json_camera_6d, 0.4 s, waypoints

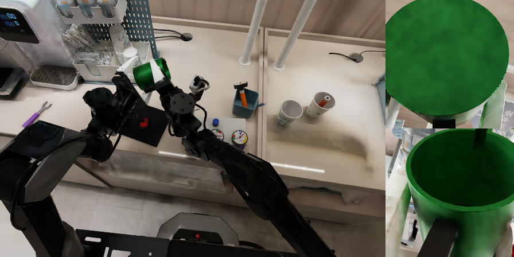R -98 -168 658, -38 -85 37, 27 29 92, 70. L -143 -156 653, 38 -80 47, -32 -59 -74, 95. Camera 762, 0 -45 -89
{"right": {"position": [-0.098, -0.168, 0.658], "rotation": [0.885, -0.450, -0.116, 0.267, 0.287, 0.920], "gripper": 0.070}, "left": {"position": [-0.143, -0.156, 0.653], "rotation": [-0.867, -0.132, 0.481, -0.321, -0.589, -0.741], "gripper": 0.095}}

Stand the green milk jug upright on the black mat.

{"right": {"position": [-0.098, -0.169, 0.655], "rotation": [0.890, -0.444, -0.108, 0.252, 0.280, 0.926], "gripper": 0.029}, "left": {"position": [-0.147, -0.148, 0.650], "rotation": [-0.868, -0.134, 0.478, -0.317, -0.592, -0.741], "gripper": 0.095}}
